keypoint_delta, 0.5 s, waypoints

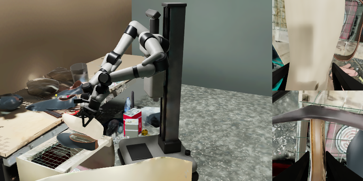R -279 810 1540, 16 96 -23, -33 -17 -93, 25. L -249 667 1330, -36 92 -13, 30 24 92, 61. Base. Camera 796, 0 34 94, 100 0 0

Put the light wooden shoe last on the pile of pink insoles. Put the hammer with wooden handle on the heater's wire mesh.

R505502496511504520495495476 L500500500488491463513511538 B500500500
